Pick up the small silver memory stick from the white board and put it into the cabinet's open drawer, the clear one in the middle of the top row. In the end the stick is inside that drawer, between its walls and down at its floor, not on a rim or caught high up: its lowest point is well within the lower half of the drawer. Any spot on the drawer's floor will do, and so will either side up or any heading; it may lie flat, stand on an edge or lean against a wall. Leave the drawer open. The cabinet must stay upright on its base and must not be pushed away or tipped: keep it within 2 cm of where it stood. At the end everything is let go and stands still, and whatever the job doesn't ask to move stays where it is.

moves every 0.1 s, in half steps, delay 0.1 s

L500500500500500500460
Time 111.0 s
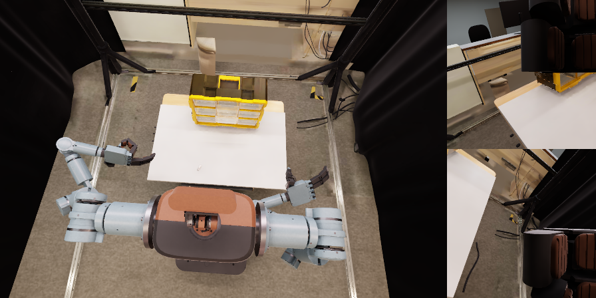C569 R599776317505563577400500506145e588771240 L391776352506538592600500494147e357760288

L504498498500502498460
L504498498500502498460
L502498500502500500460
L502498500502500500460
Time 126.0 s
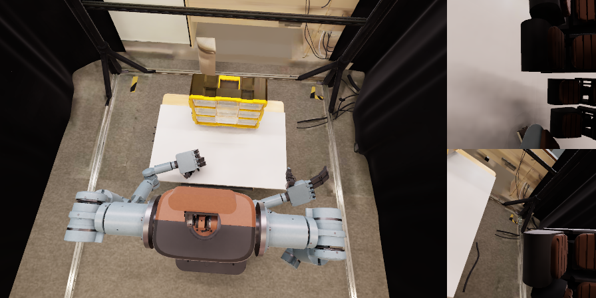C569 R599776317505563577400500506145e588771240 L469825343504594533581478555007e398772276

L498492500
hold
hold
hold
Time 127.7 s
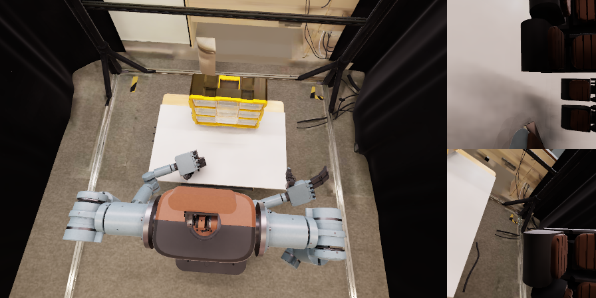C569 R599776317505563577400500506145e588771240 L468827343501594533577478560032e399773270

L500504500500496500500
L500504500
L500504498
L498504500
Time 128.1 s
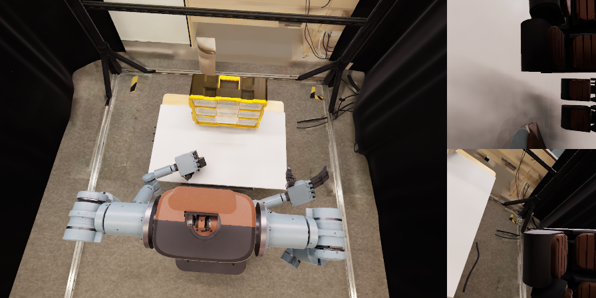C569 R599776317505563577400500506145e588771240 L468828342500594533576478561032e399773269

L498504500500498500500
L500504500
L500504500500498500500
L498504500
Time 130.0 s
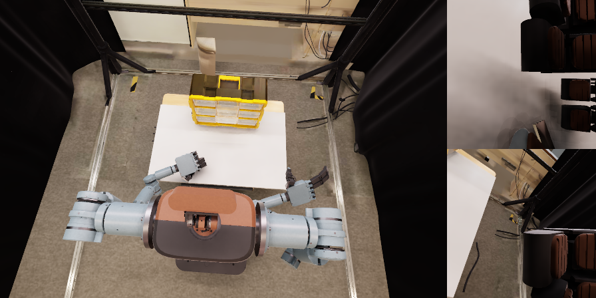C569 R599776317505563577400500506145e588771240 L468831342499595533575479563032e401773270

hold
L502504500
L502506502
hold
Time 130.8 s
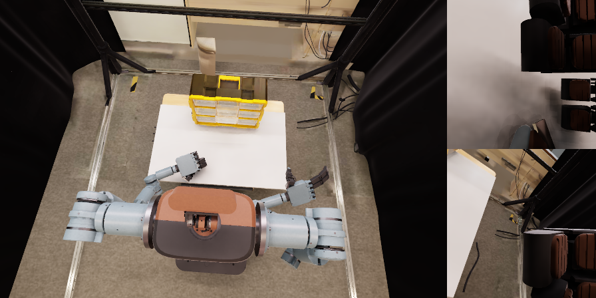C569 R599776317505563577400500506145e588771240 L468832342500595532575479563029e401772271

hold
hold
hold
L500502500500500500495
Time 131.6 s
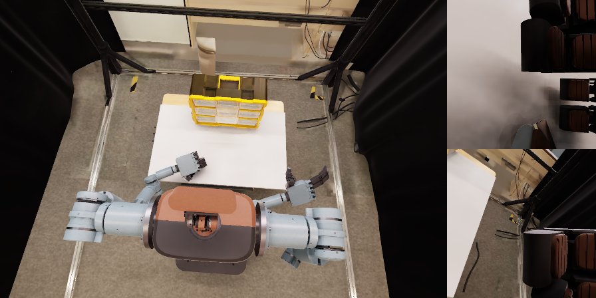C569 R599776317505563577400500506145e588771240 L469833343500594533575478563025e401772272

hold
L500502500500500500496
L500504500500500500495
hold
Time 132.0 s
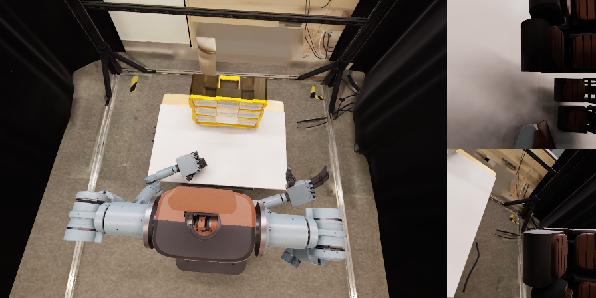C569 R599776317505563577400500506145e588771240 L469833343500594533575478563018e402772273

hold
hold
hold
L500502500504500498500
L498502498506500494500
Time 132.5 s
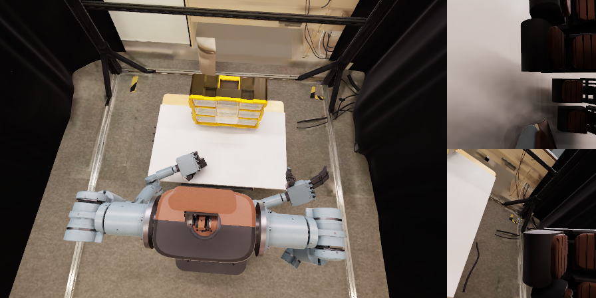C569 R599776317505563577400500506145e588771240 L469833343501594534575477563017e402772274

hold
hold
hold
hold
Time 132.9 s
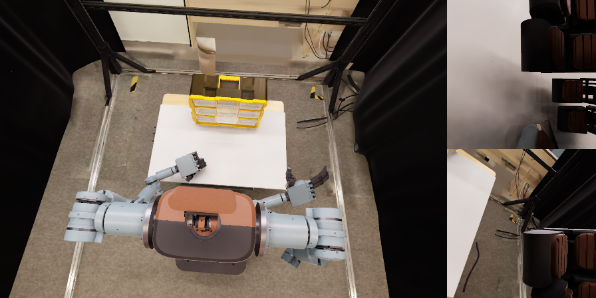C569 R599776317505563577400500506145e588771240 L469833343503593536574474562016e402772275

L500504500500500500494
L500504500500500500494
hold
hold
hold
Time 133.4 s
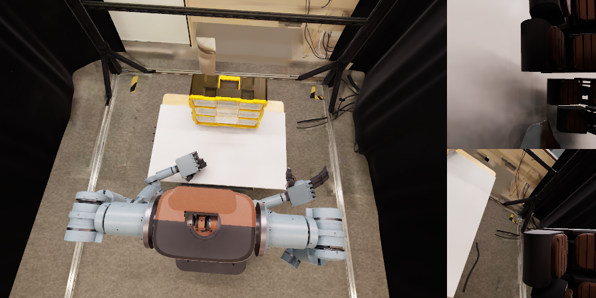C569 R599776317505563577400500506145e588771240 L469833343504593536574473562009e403772276

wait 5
L500502500
L502502502
L504502502
hold
L500500502
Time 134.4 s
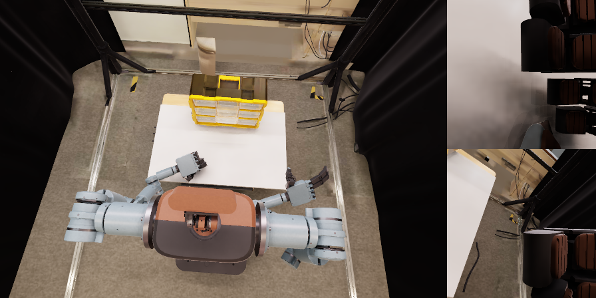C569 R599776317505563577400500506145e588771240 L470833343504593536574473562008e403771277

L502500502
L504502502
hold
hold
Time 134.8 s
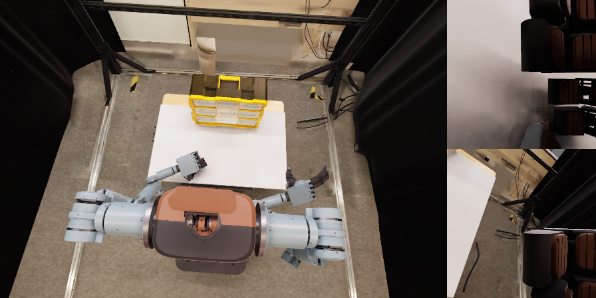C569 R599776317505563577400500506145e588771240 L470833344503593536574474562008e403771277

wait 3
L500500500
L502500502
L502500502
L504498502
L502500502
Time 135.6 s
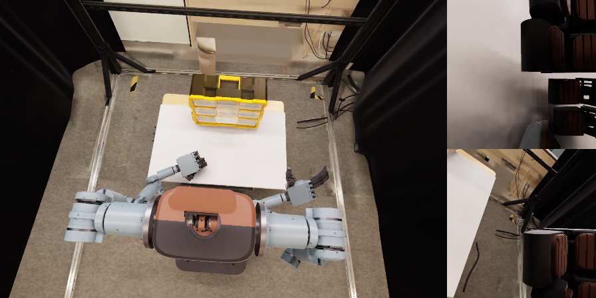C569 R599776317505563577400500506145e588771240 L470833344503593535574474562008e404771277

hold
hold
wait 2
L500502500498500502500
L500502500496500506500
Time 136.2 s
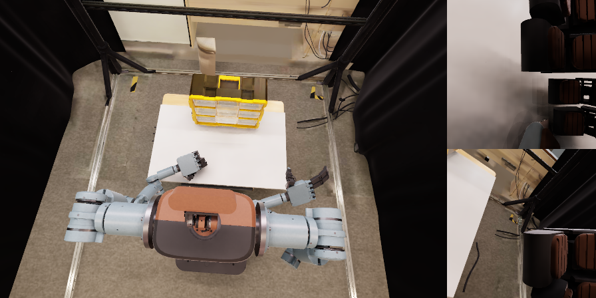C569 R599776317505563577400500506145e588771240 L470833344503594535574475562008e404771277

hold
hold
hold
hold
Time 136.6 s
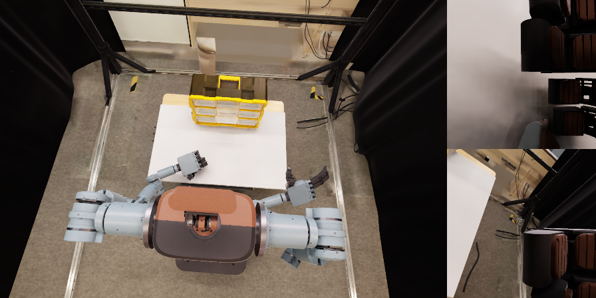C569 R599776317505563577400500506145e588771240 L471833345500594534574477563008e403771276

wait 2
L500498500
L500494500
L500486500
L500476500
L500464498
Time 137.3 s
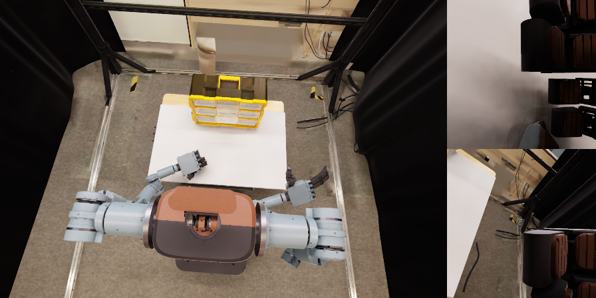C569 R599776317505563577400500506145e588771240 L470832345500594534574478563007e403772274

L500454498
L500472500
L500494500
hold
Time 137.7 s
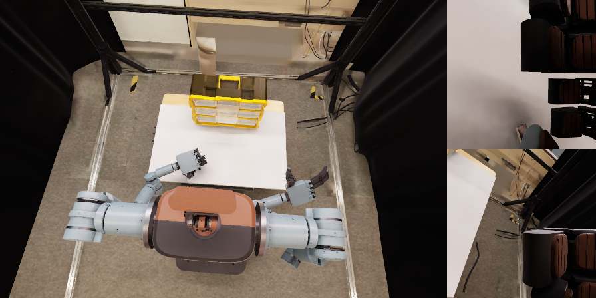C569 R599776317505563577400500506145e588771240 L470825345500594534574477563007e401773269

hold
hold
hold
L498502496492488501516
L495506490484480501516
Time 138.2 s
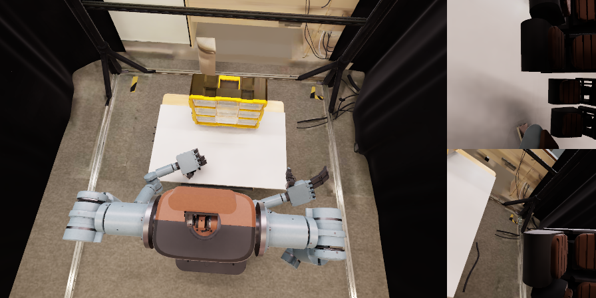C569 R599776317505563577400500506145e588771240 L470825344499595533573478565011e401773268

L495508488486482501507
L495506490488484501500
L497506490486484501500
L497506490488484501500
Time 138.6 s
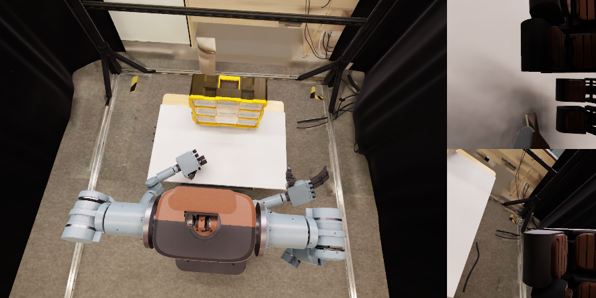C569 R599776317505563577400500506145e588771240 L469827342494597522564487576021e404773259

L497506492490486501500
L497504492490488501500
L497504492492488503500
L498504494492490503500
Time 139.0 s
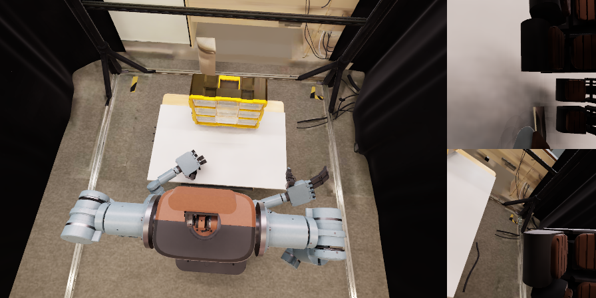C569 R599776317505563577400500506145e588771240 L469828341491599514556493583022e407772254

L500502494492492501500
L498502496494492500500
L498504496494492500500
L500502496496494500500
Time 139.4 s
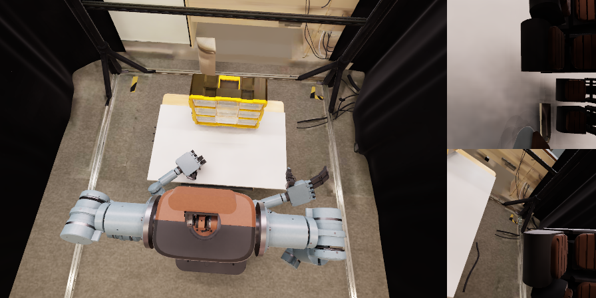C569 R599776317505563577400500506145e588771240 L468829340490599508550499586022e409771250

L500502496496494500500
L498502496496494500500
L500502496496494500500
L500502496494492500500
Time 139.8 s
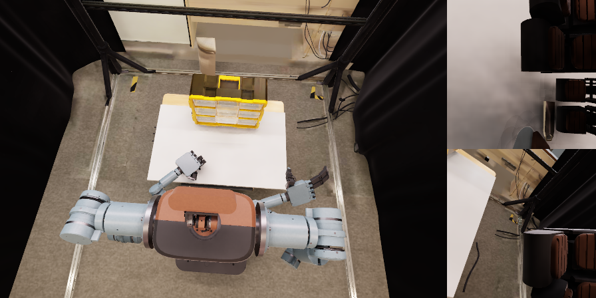C569 R599776317505563577400500506145e588771240 L468829339489599504546501589022e410770248

L498502496494492500500
L498502496496494500500
L498502496496494500500
L500502496494494500500
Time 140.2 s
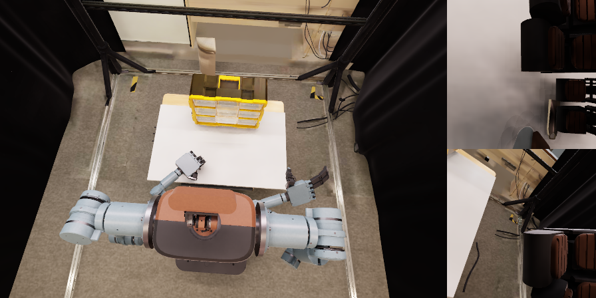C569 R599776317505563577400500506145e588771240 L467830338489599500541505591022e412769246

L500502496494494500500
hold
hold
hold
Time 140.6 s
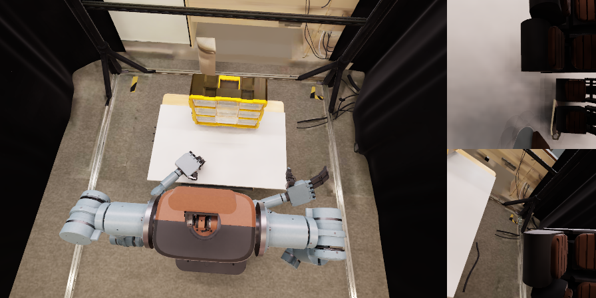C569 R599776317505563577400500506145e588771240 L467830338488599496538508592022e413768245

hold
L500502500
L500504500
L500504502
L502504502
L502504500
L500504500
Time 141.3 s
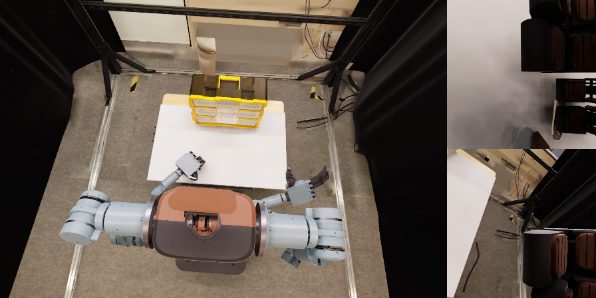C569 R599776317505563577400500506145e588771240 L467831338488599496538508592022e414768245

L500506500
hold
L500504500
L500504500
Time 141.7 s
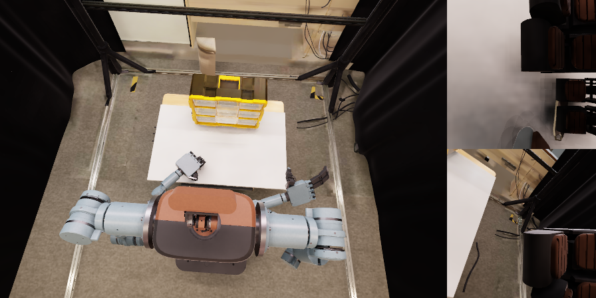C569 R599776317505563577400500506145e588771240 L467832338488599496538508592021e414768246

hold
L500504500
L500506500
L500500500
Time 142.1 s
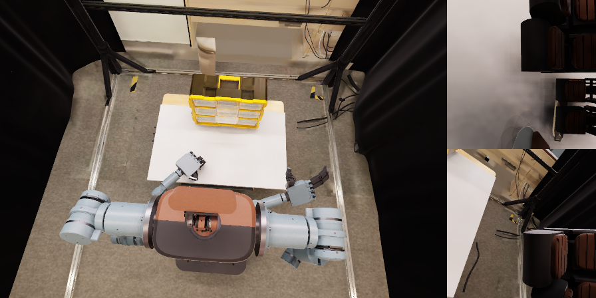C569 R599776317505563577400500506145e588771240 L468832338489599497538507592021e414768246

L500500500
hold
hold
hold
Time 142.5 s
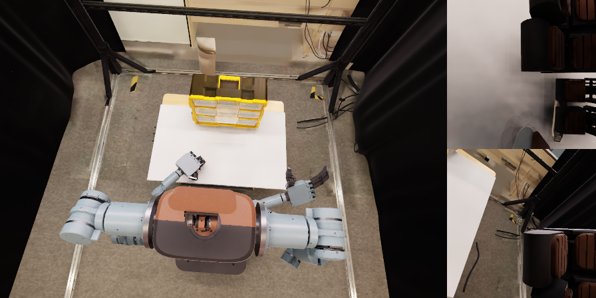C569 R599776317505563577400500506145e588771240 L468832338489599497538507592021e414769246

hold
L500504500
L500504500
L498502494500506500500
L495502488500512500500
L491502481502522500500
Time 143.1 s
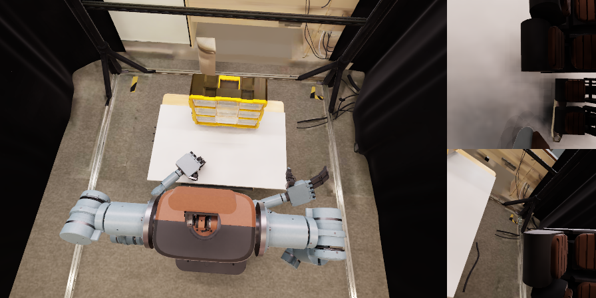C569 R599776317505563577400500506145e588771240 L468832337489599497541507591020e412769247

L488502477500530500500
L491502487500518502500
L489502489502516502500
L490502479500524500500
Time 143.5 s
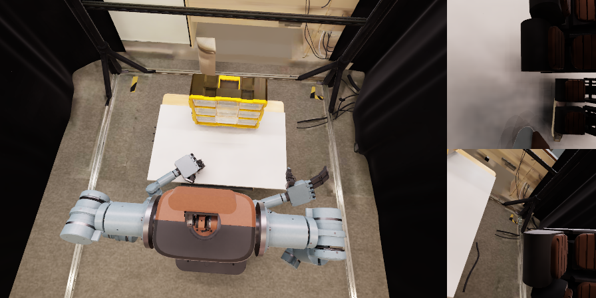C569 R599776317505563577400500506145e588771240 L466832334489599499555507583020e403772250

L489502485502522502500
L491502487502518502500
L493502484500520502500
L493502486500520502500
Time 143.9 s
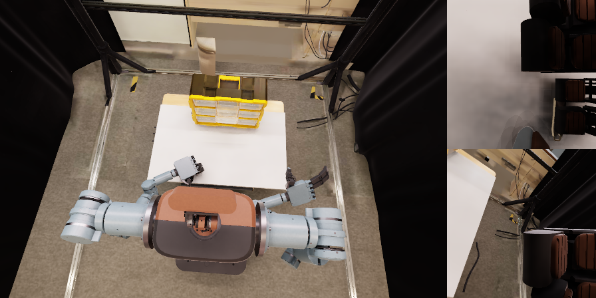C569 R599776317505563577400500506145e588771240 L464832330489599501567507574020e396773254

L493502490500514500500
L495502490500512500500
L495502488500514500500
L495502488500514500500
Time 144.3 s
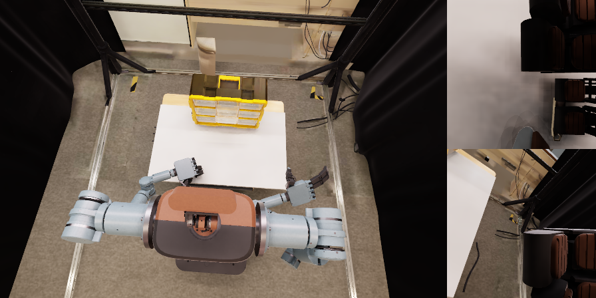C569 R599776317505563577400500506145e588771240 L463832327489599502575507565020e392773259

L495502490500512502500
L495500490500510502500
L496500494500506500500
L498502496500506500500
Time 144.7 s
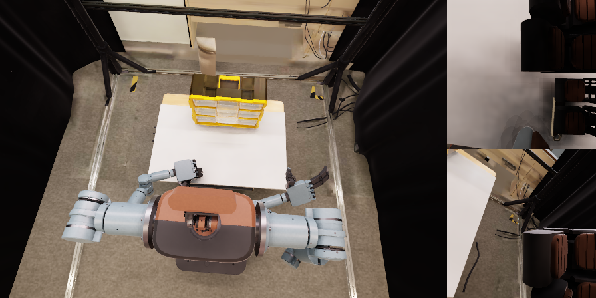C569 R599776317505563577400500506145e588771240 L463832325489599503580507559019e389773262

L498502494500508500500
L498500494502508500500
L498500494500506500500
L498502494500506500500
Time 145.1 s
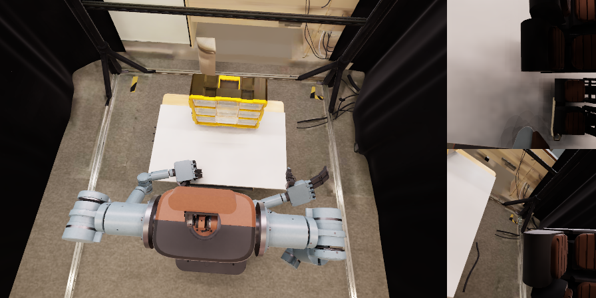C569 R599776317505563577400500506145e588771240 L462832324489599504583507555019e388773264

L498502496500506500500
L498500496500506500500
L498500496500506500500
L498502494
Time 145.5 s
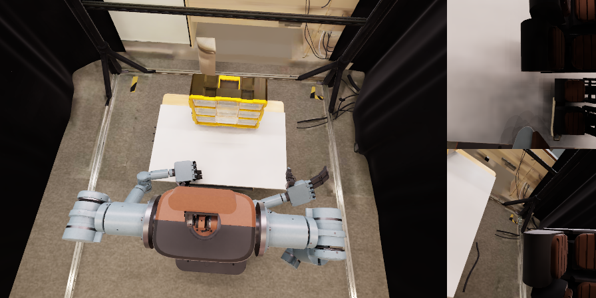C569 R599776317505563577400500506145e588771240 L462832323490599504586507551019e387773265

L498502496
L498500496
L500500494
L500502494
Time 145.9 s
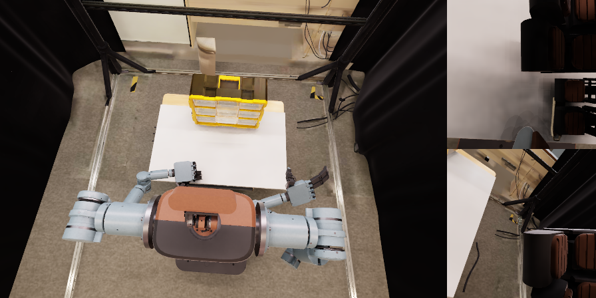C569 R599776317505563577400500506145e588771240 L461832322490599504586507550019e387773265

L498502494
L498500494
L498500496
hold
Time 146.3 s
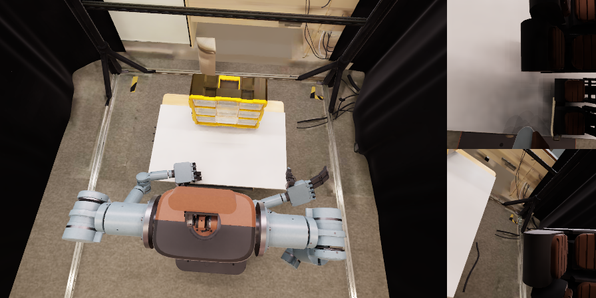C569 R599776317505563577400500506145e588771240 L461833321490599504586507550019e386773264

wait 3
L500502498
L500502496
L500500494
L500500494
L500500496
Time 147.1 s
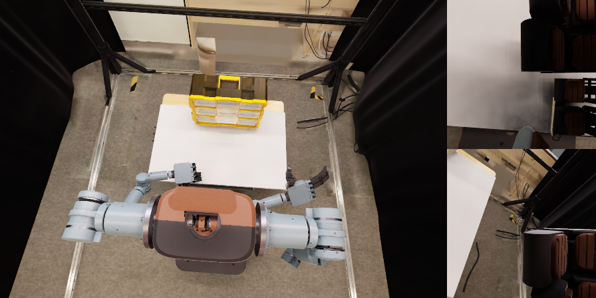C569 R599776317505563577400500506145e588771240 L461832320490599504586507550019e386773263

L500500496
L500502496
L500502494
L500500494
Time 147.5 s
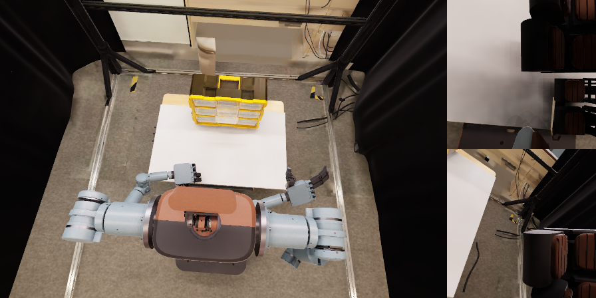C569 R599776317505563577400500506145e588771240 L461832320490599504586507550019e386773263

hold
L500502496
L500502496
L500500496
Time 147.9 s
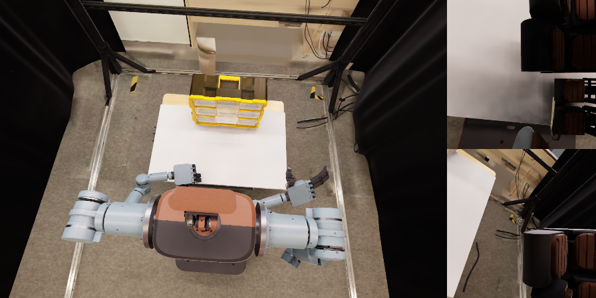C569 R599776317505563577400500506145e588771240 L461833319490599504586507550019e386773262

hold
hold
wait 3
L500500498
L500496498
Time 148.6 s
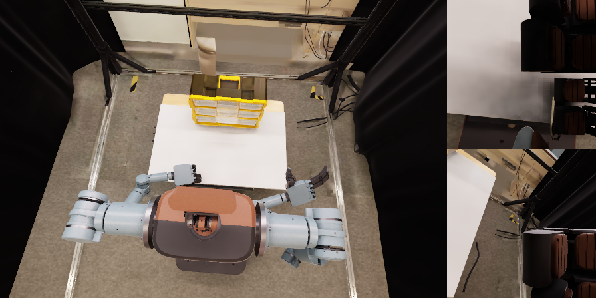C569 R599776317505563577400500506145e588771240 L461832318490599504586507550019e385773262

L500492500
L500496500
hold
hold
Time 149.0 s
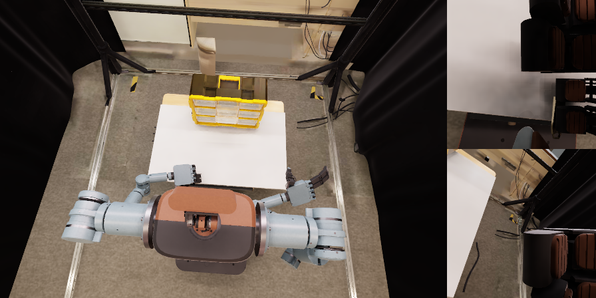C569 R599776317505563577400500506145e588771240 L461832318489599504586508550021e385773261

hold
L500474500
L500450500
L498424500
L498402500
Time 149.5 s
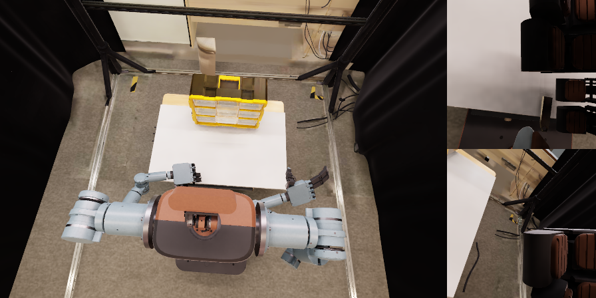C569 R599776317505563577400500506145e588771240 L461824318489599503586508550022e382772260

L498442502
L498490502
hold
hold
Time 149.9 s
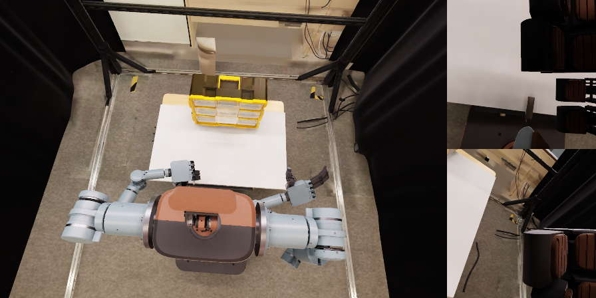C569 R599776317505563577400500506145e588771240 L461814318489599504586507550022e378772259

hold
L502502500502502502500e500500502
L504504496506506504500e502500502
L505510490513512507500e504500500
L507514487521516510500e506500500
L509516485527520514500e508502497
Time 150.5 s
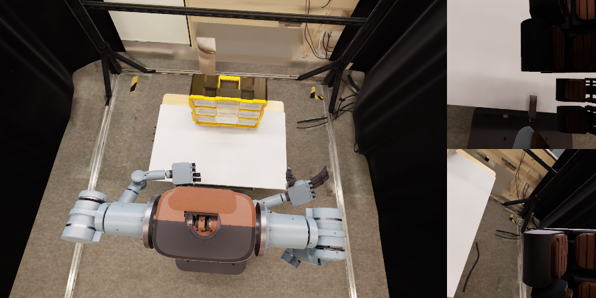C569 R599776317505563577400500506145e588771240 L461816317485598512589508545022e378772259

L511520483531524516500e512502497
L513522481535530517500e514502497
L512522479540534519500e514502499
L513520481544538519500e516502497
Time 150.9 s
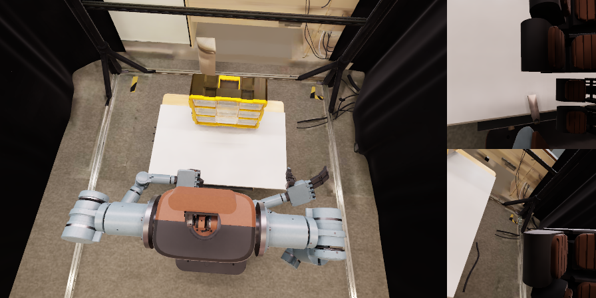C569 R599776317505563577400500506145e588771240 L463821313479589540595510528022e381772258

L515518483546542519500e518502497
L515516485548546521500e518502497
L515514487550548520500e518502497
L515512489552550520500e520500495
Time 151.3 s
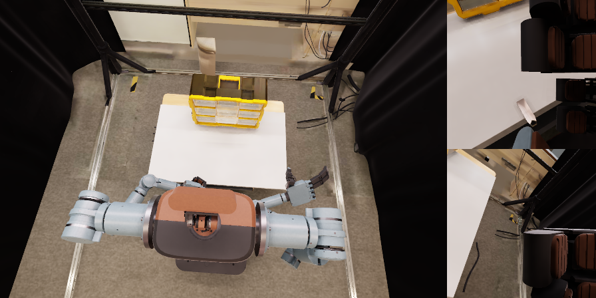C569 R599776317505563577400500506145e588771240 L466825310486565575598520500022e384772257

L515510489550552520500e520500495
L515506491550554520500e520500497
L514502493550556520500e520500495
L512500493548556521500e520500495
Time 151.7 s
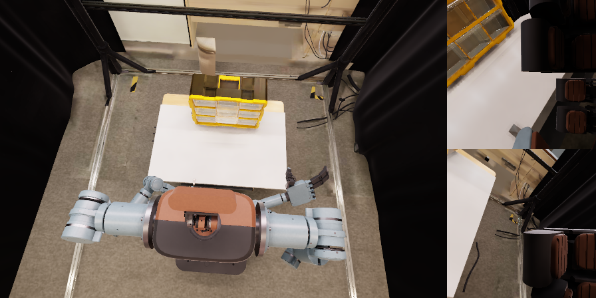C569 R599776317505563577400500506145e588771240 L469827308516530594587541472022e388772256

L512500493546556521500e520500495
L508500493542554523500e520500497
L504498496540554523500e522498496
L502496498536552523500e522498496
